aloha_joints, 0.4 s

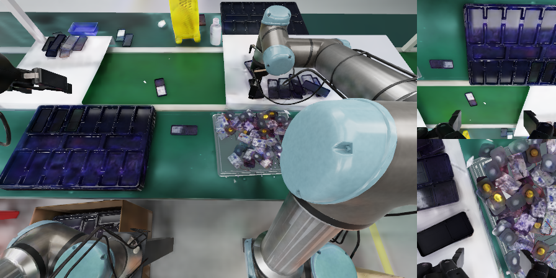R joints 88 -68 90 -113 -90 -72, 628 -192 154, 1 0 -100, -94 34 -1, 80. L joints 73 -126 111 -103 -81 -15, 374 370 436, 49 1 -87, -1 100 0, 88. Camera 77 2 762, 46 0 -89, 0 -100 0
[1.270, -2.202, 1.933, -1.793, -1.419, -0.269, 1.00, 1.542, -1.187, 1.573, -1.964, -1.573, -1.253, 0.91]

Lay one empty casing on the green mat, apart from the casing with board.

[1.270, -2.202, 1.933, -1.793, -1.419, -0.269, 1.00, 1.295, -1.073, 1.403, -1.901, -1.574, -1.328, 0.91]
